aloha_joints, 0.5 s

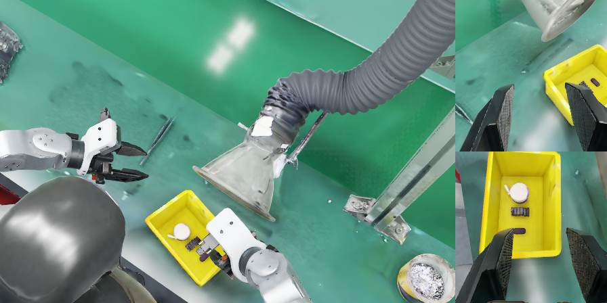R joints -100 -93 111 -40 70 14 18, 202 -75 119, 18 66 -73, 97 -24 2, 42. L joints -70 112 -92 -41 -81 -3 -14, 236 116 151, 54 -67 -51, -74 -66 9, 42. Camera 14 -213 964, 36 24 -90, 55 -83 0
[-1.221, 1.961, -1.599, -0.718, -1.413, -0.058, -0.239, 0.51, -1.749, -1.620, 1.941, -0.704, 1.219, 0.250, 0.313, 0.52]

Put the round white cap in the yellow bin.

[-1.221, 1.961, -1.599, -0.718, -1.413, -0.058, -0.239, 0.51, -1.717, -1.989, 1.992, -0.630, 1.094, 0.008, 0.693, 0.51]
